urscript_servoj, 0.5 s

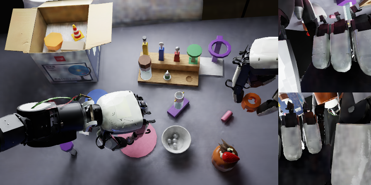R joints -27 -58 94 -86 66 38, 406 -191 145, -70 52 -48, -60 -80 0, 32, tips 40 99 68, 43 42 73, 22 73 5, 37 71 -9, 48 71 -25. L joints 38 -63 65 62 -30 13, 365 70 38, -60 -35 -72, 47 -88 4, 12, tips 45 -89 67, 44 -50 70, 22 -72 11, 34 -72 -3, 47 -70 -18. Camera 136 -7 712, 47 7 -88, 1 -100 -8
servoj([-0.4677, -1.0183, 1.6369, -1.5020, 1.1472, 0.6708]) # right
rq_move(168) # right
set_thumb([0.040, 0.099, 0.068]) # right
set_index([0.043, 0.042, 0.073]) # right
set_middle([0.022, 0.073, 0.005]) # right
set_ring([0.037, 0.071, -0.009]) # right
set_little([0.048, 0.071, -0.025]) # right
servoj([0.6563, -1.1034, 1.1295, 1.0740, -0.5260, 0.2346]) # left
rq_move(222) # left
set_thumb([0.045, -0.089, 0.067]) # left
set_index([0.044, -0.050, 0.070]) # left
set_middle([0.022, -0.072, 0.011]) # left
set_ring([0.034, -0.072, -0.003]) # left
set_little([0.047, -0.070, -0.018]) # left

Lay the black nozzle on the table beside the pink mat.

rq_move(194) # right
set_thumb([0.040, 0.100, 0.068]) # right
servoj([0.7092, -1.1412, 1.1652, 0.9867, -0.5555, 0.3267]) # left
rq_move(249) # left
